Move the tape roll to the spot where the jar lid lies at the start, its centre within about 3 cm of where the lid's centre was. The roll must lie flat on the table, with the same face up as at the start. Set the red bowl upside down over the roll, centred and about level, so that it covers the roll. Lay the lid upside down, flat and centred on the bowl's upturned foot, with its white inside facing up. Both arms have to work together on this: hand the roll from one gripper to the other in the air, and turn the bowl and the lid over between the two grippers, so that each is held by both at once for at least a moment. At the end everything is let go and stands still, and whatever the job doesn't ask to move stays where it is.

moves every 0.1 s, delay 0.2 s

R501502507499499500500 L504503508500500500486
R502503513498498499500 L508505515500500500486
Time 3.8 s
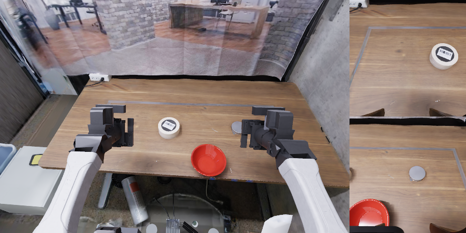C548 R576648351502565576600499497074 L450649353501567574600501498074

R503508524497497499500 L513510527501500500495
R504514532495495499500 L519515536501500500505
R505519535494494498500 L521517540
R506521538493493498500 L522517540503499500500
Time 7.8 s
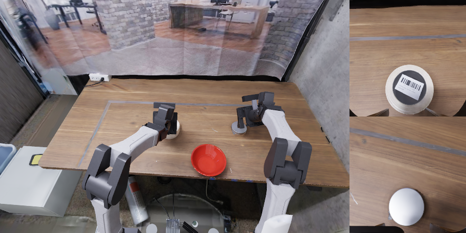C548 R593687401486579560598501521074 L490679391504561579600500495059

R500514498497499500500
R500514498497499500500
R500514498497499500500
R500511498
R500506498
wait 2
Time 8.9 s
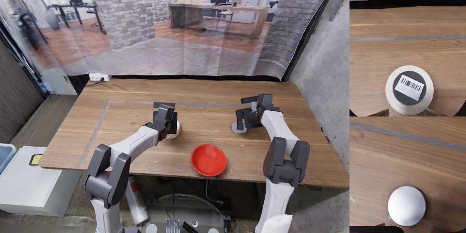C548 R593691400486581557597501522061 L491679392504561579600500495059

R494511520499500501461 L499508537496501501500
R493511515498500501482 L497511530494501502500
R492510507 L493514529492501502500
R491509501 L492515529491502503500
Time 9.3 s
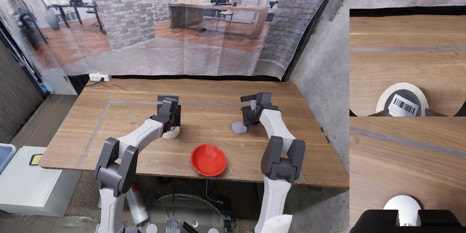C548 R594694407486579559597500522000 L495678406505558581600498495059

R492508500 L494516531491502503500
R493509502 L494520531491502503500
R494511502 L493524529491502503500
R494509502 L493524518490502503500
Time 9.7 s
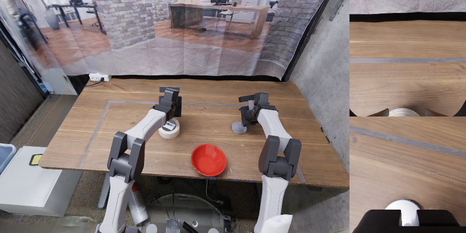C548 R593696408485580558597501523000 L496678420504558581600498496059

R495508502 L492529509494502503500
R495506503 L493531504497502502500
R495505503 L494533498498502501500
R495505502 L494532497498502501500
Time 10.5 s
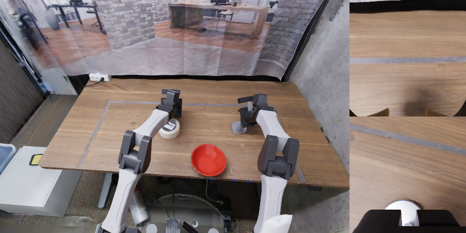C548 R593699409485580558597501523000 L496695425503563578600501495059

R495505500 L494488458496501500500
R495505500 L497490455494501500500
R495505500 L500491459494501500500
R495505500 L500493456493501500500
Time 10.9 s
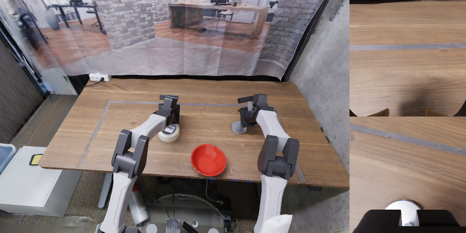C548 R593699409485580558597501523000 L493694414503565576600501495059

R495505500 L498495453492501500500
R496505499 L496497450491500500500
R498505498 L496498447489500500500
R498505498 L496500445488500500500
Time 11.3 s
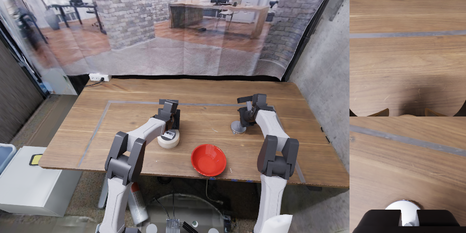C548 R592699409485580558597501523000 L493693405503568573600501495059

R499505498 L495502445488500501500
R499505498 L495503442487500501500
R499505498 L494505439486500501500
R499504498 L493507440486500501500
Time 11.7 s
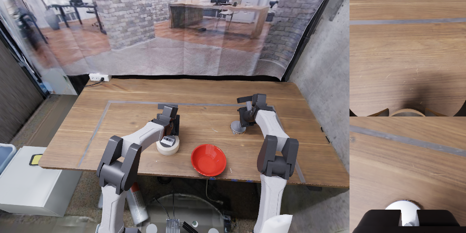C548 R592699409485580558597501523000 L493692393503572570600500495059

R499504498 L493508442486500502500
R499504498 L493508448487501502500
R499504498 L493508453487501502500
R499504498 L492509456488501502500
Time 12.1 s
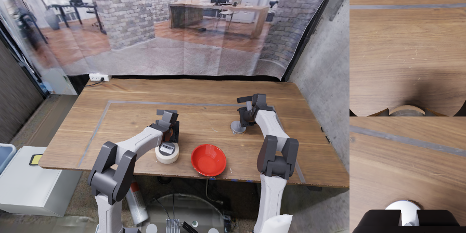C548 R592699410485580558597501523000 L493691380503576564600500495059

R499504498 L492509459488501502500
R499504497 L493510465489501502500
R499504497 L493510467490501502500
R499504497 L494510467490501501500
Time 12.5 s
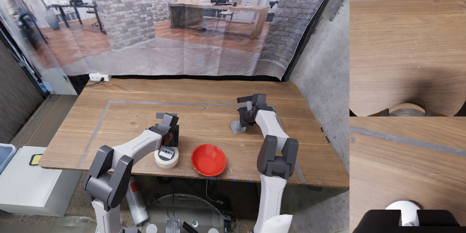C548 R592699410485580558597501523000 L492691374503578562600500495059

R499505497 L494510465490501501500
R499504497 L494510465490501501500
R499504497 L494510465490501501500
R499504497 L494510467490501501500
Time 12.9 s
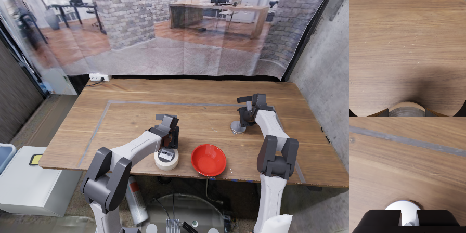C548 R592699410485580558597501523000 L492690372503579561600500496059

R499504497 L494510471490501501500
R499504497 L494509474491501502500
R499504497 L494509475491501502500
R499504497 L493509475491501501500
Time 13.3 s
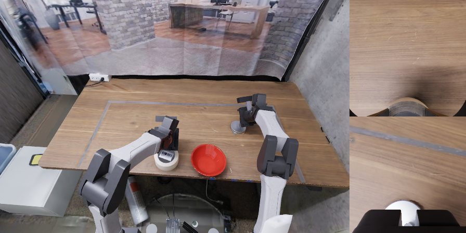C548 R592699410485580558597501523000 L492690370503580561600500496059

R499504497 L494510475491501501500
R499504497 L494509475491501501500
R499504497 L494509475491501501500
R499504497 L494509475491501501500
R499504497 L494509475491501501500
R499504497 L493509475491501501500
R499504497 L493509475491501502500
R499504497 L494509477492501502500
R499504497 L495509481493501502500
R499504497 L495509481493501502500
R499504497 L495509482493501502500
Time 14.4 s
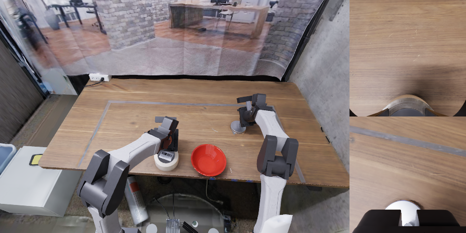C548 R592699410486580558597501522000 L491690368503581559600500496059

R499504497 L495509482493501502500
R499504497 L495509481493501501500
R499504497 L495509481493501501500
R499504497 L495509482493501502500
R499504497 L495509482493501502500
R499503498 L495509482493501502500
R499503498 L495509482493501502500
R499504498 L495509482493501502500
R499503498 L495509482493501502500
R499503498 L495509482493501501500
R499503498 L496503485492501502500
R499503498 L496498489492501502500
R499503498 L497491500492501502500
R499504497 L500484514494501502500
R499503498 L504485534
R499503498 L504493542500501500500
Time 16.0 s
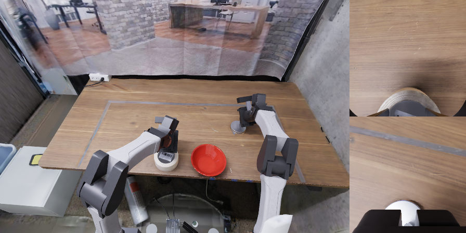C548 R592699410486580558597501522000 L492688366502585553600501495059

R499503498 L499501533
R499503498 L495513523500501501500
R499503498 L496518519501501500500
R499503498 L498521516
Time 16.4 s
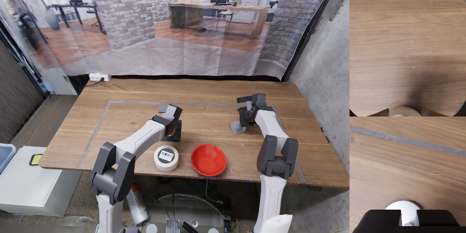C548 R592699410486580558597501522000 L494687377502584554600500496059

R499503498 L499523515504501499500
R499503498 L497517505503501500500
R499503498 L496512496
R499503498 L496505488
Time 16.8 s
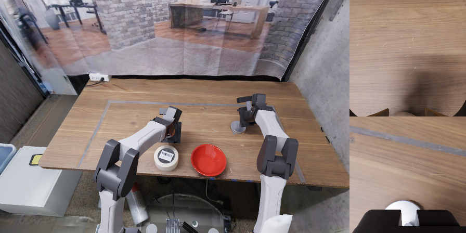C548 R592699410486580558597501522000 L494693377502585553600500495059

R499503498 L497498485504501499500
R499503498 L498493487504500499500
R499503498 L501492488503500499500
R499503498 L502493489504500499500
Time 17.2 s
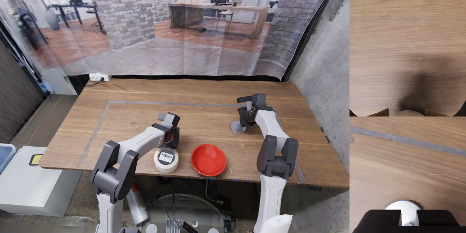C548 R592699410486580558597501522000 L492696371501585552600502495059

R499503498 L501494489504500499500
R500503498 L500494489503500499500
R500503498 L500494495503500499500
R499503498 L500494497503500499500
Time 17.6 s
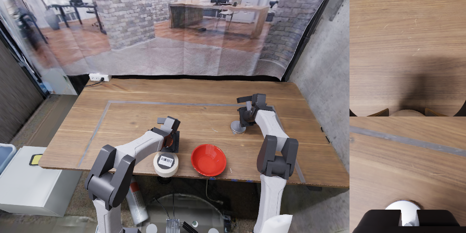C548 R592699410486580558597501522000 L492696367502585552600501494059

R499503498 L500495496
R499503498 L500495494
R500503498 L500495492
R499503498 L499496494
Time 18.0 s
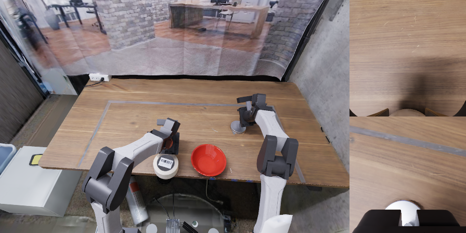C548 R592699410486580558597501522000 L492695365502585553600501494059

R499503498 L499496497
R499503498 L499496500
R499503498 L499496501
R499503498 L499496501
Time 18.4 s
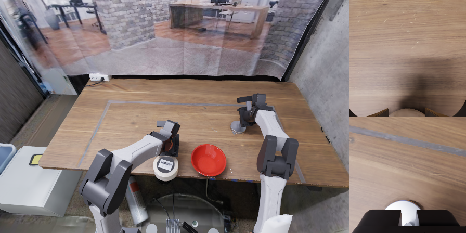C548 R592699410486580558597501522000 L492695363502585553600501494059

R499503498 L499496501
R499503498 L499496501
R499503498 L499497501
R499503498 L500497501
R500503498 L500497502
R499503498 L500497503
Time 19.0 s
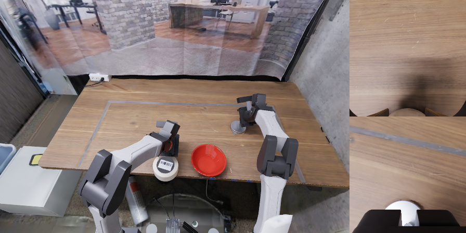C548 R592699410486580558597501522000 L492695363503585553600501494059

R499503498 L500497503
R499503498 L500497503
R499503498 L500497503
R499503498 L500497503
R499503498 L500497503
R499503498 L500497503
R499503498 L500497502
R499503498 L500497502
R499503498 L500498502
R500503498 L500499502
R499503498
R499503498
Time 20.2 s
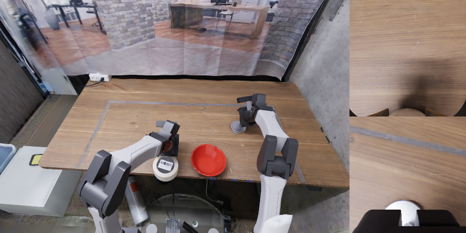C548 R592699410486580558597501522000 L492694363503584554600501494059

R500503498
R499503498
R499503498
R497504497 L501497504500500500514
R496506497 L500495506500500501514
R486508493498498500500 L500484508501501503507
R477511489498497500500 L500472510502502505500
R465511484497494500500 L500465498503505510500
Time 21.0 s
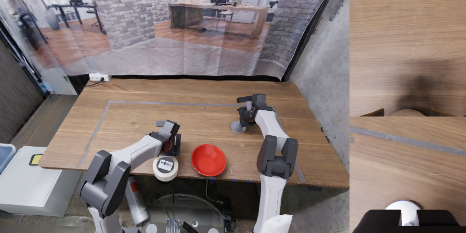C548 R592699410486580559598501522000 L492693364502584555600501495074

R457511478495492500500 L499463483503507514500
R463512478493493500500 L498472477501507513500
R465511475493493500500 L495481469501506514500
R468511473492493500500 L492490463502505516500
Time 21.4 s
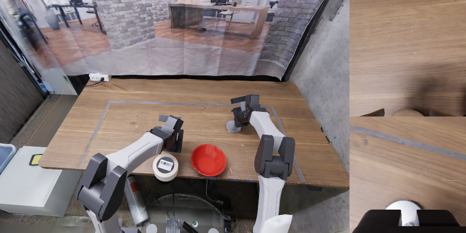C548 R581699410483578560596499528000 L494682363500580560599509489074

R469511470492493500500 L490497455502506518500
R463511469492491500500 L492499449501507520500
R460511468492491500500 L491498452502506519500
R463511469492491501500 L489497460503504518500
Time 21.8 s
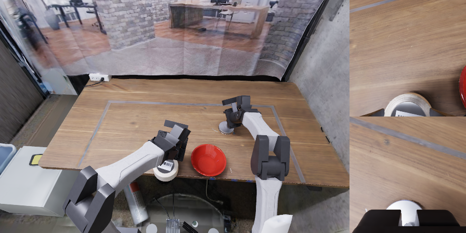C548 R572699407480578559594498534000 L495678351495576565596522482074

R464511470493491501500 L488497459504503518500
R467511470493491500500 L488497458504503518500
R466511469493491500500 L489496454504503518500
R475511472492493500500 L488498468503501514500
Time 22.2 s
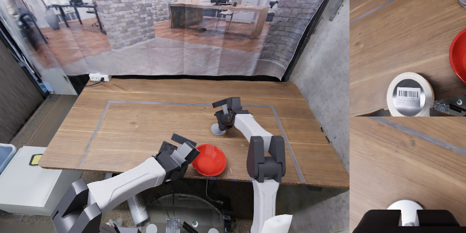C548 R561699404476579557591498542000 L494676337490570570590537476074

R471511471492492500500 L487499472504502514500
R467511469493491500500 L487502472506504516500
R470511469493492500500 L487502474506504515500
R464511467492490500500 L491506481507507515500
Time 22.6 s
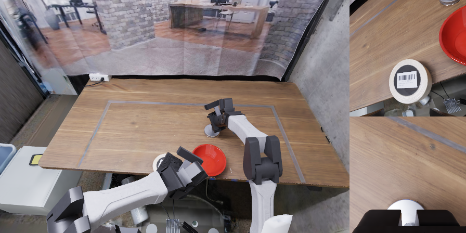C548 R552699401472579555588497547000 L494675327486565575583549473074

R461510467492489500500 L490508492509508514500
R473511470492492500500 L491506498508506510500
R471510469492491500500 L496507502509508511500
R469510467492491499500 L502507505510511510500
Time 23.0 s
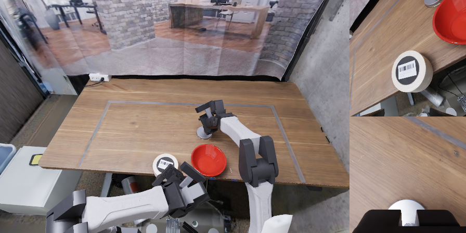C548 R539699398467579552583497555000 L491679321485557581572562469074

R472510468492492499500 L503507505509510510500
R468510467493491499500 L503510504510511513500
R467509467493490499500 L506509506512512515500
R477497471493492499500 L505514505513512519500
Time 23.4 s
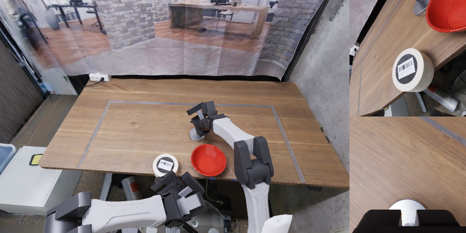C548 R529699394464579550579497562000 L490682322489549586562571468074

R485485474493494499500 L504517505512511523500
R495470480493497499500 L504514506511509521500
R501456486495499500500 L505509506510507518500
R502443496 L505506505509505515500
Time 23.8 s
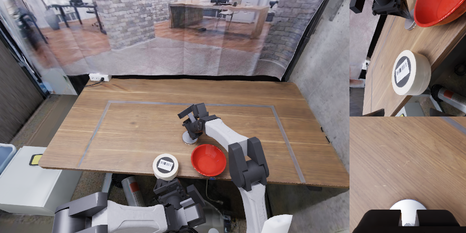C548 R522699388462583542574500567000 L490688322492537592542585469074

R500434504504503507540 L506509504509504518500
R499430506506506510540 L504513503510504522500
R500434502506512515540 L501516502510503525500
R500430501508516519540 L500515502510502525500
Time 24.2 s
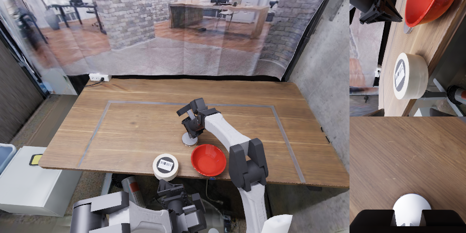C548 R522691384463586536576505565028 L491691323491528596526593475074

R498426502509519523527 L504509505509501519500
R498427505510521525516 L507504508507500513500
R497432508511521527500 L509500517505500507500
R497437507510521527500 L510499525503500504500
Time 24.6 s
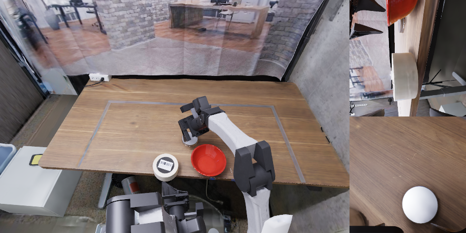C548 R521683379459583538584518551074 L491696324489517598504598483074

R496439506509521528500 L505500531502499502500
R495437507509520528500 L504501535
R496436506509519528500 L505502534
R497436506509518527500 L505503532499504501500
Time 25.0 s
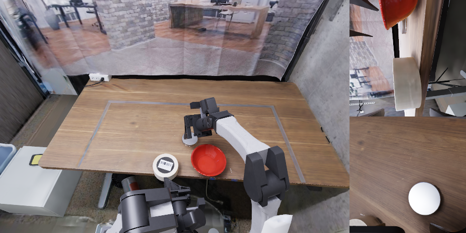C548 R521679376454577545589535530073 L492695331485514598502599487074

R498438504509518528500 L506503526499505501500
R498439502508517528500 L507504521499505501500
R499441500507517528500 L508505514499505501500
R499441500507517529500 L508506510499504501500
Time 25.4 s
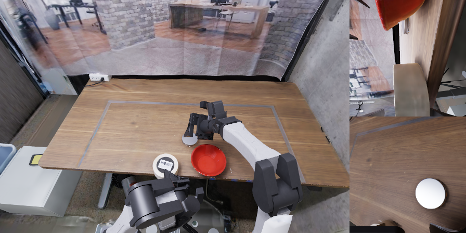C548 R521674372450570551584553511073 L491695339485513598502599487074

R500442499506516529500 L507506507499503501500
R501442497506516529500 L506506506499503501500
R502443497505515529500 L505507505498502502500
R503445495505515529500 L504507505498502502500
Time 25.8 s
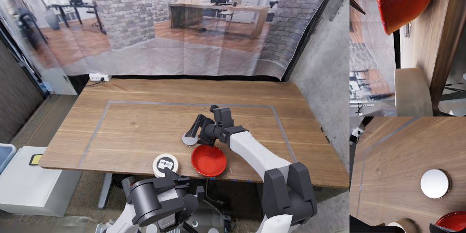C548 R521671368446563555572569492073 L492695340488513598503599487074

R503447495505514528500 L503508504498501502500
R503449496505512526500 L503508504498501502500
R502450500508509521500 L503507504498501502500
R502452502509507519500 L503507504498501502500
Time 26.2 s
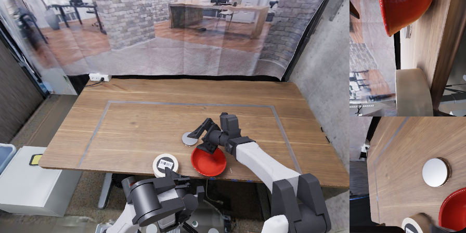C548 R522669363443557559553581474073 L493695340488513598503599487074

R503454501509506517500 L503507504498501502500
R505456499509506516500 L503508504498501502500
R505457498509506515500 L503507504498501502500
R505458498509505514500 L502507504498501503500
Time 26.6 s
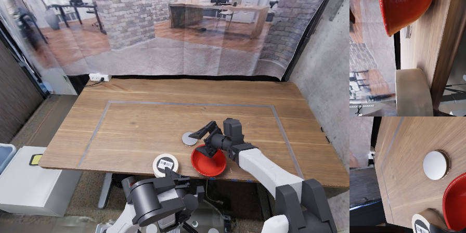C548 R522667361440553561540585466073 L493695340488513598503599487074

R505458499509505514500 L501507503498501503500
R504459502511503511500 L501507503498501503500
R504459503513502508500 L501507502498501503500
R503459505514501506500 L501507502498501503500
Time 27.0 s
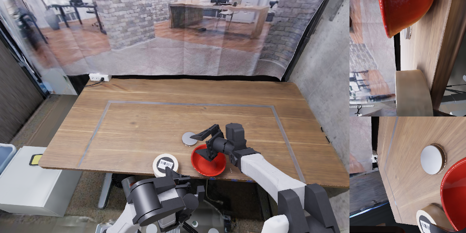C548 R522667359439551561530586459073 L493695341488513598503599487074

R503460504515500505500 L501507502498501502500
R504461504514500505500 L501507502498501502500
R504461504514500505500 L501507502498501503500
R504462503514500504500 L501507502498501503500
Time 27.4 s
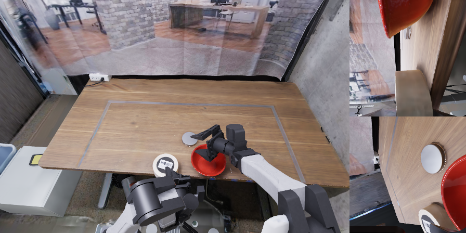C548 R522666359439550562528587459073 L493695341488513598503599487074

R504462504515500504500 L501507502498501502500
R504463503515500504500 L501507502498501502500
R504463503515500504500 L501507502498501503500
R504463503514500504500 L501507502498501503500
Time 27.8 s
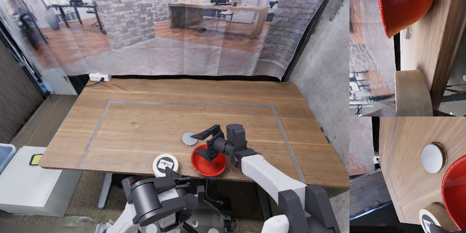C548 R522666359439549562528587459073 L493695341488513598503599487074

R504462504514500504500 L501507502498501503500
R504462504514500504500 L501507502498501502500
R504462504514500504500 L501507502498501503500
R504462504514500504500 L501505502
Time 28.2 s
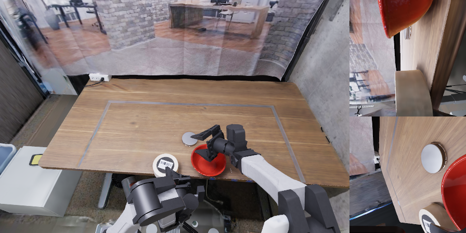C548 R522666359439549562528587459073 L493695341489513598503599487074

R504462504514500504500 L500504502
R504462504514500503500 L501504502
R503465504514500503500 L501504502
R501473503511500502500 L501504502
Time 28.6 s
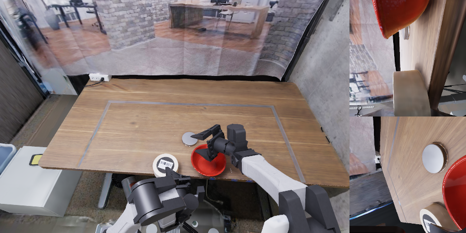C548 R523664360438546564527588461073 L493696341489514598502599487074

R500482502507500501500 L500504502
R501486501506500501500 L500504502
R501486501506500501500 L500504502
R501487501506500501500 L501504502
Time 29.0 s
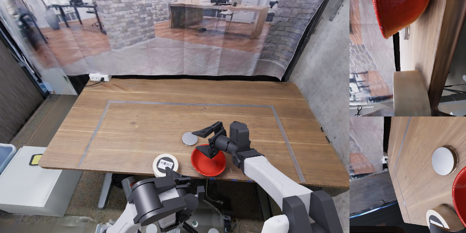C548 R523660360438543566526590466073 L493696341489514598502599486074

R501487501506500501500 L501504501
R501487501505500501500 L501503501
R501487500505500501500 L501503501
R501487500505500501500 L501503501
R501488500505500501500 L501503501499500501460
R501488500505500501500 L500503501499500501460
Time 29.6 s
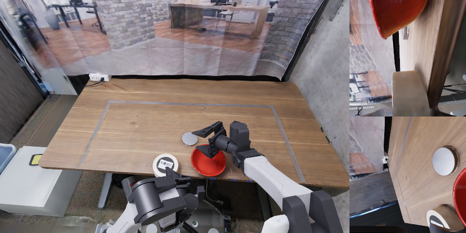C548 R523660360438543566526590466073 L493696341489514598501599486074

R501487500505500501500 L501502501500500501460
R501488500505500501500 L501500501500500499460
R501488500505500501500 L501500501500500499460
R501488500505500501500 L501500501500500499460
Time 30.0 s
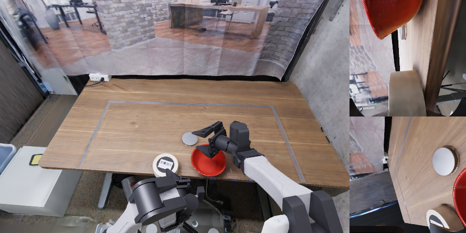C548 R523660360438543566526590466073 L493697341489514598500599486049

R501487500505500501500
R501487500505500501500
R501489500505500501500 L501494501
R501490500504500501500 L501487501
R501492500503500500500 L501471502
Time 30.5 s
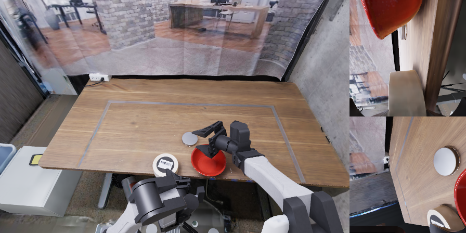C548 R523659360438542566526591467073 L493697341489514598500599486049

R501491500503500500500 L501457502
R501492500503500500500 L499446506500500500460
R501491500503500500500 L497442509500500501460
R501491500503500500500 L498445517499501502460
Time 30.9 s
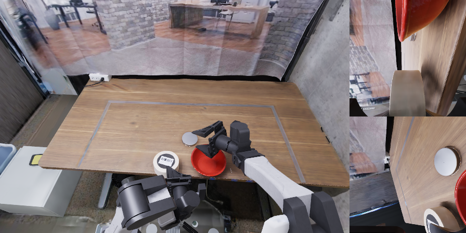C548 R523659360438541566526591467073 L494685342490514599504599486045

R501491500503500500500 L501449523498504503490
R501491500503500500500 L506464526498511501490
R501491500503500500500 L509477527498517498490
R501493501503500500500 L513488527498522495490
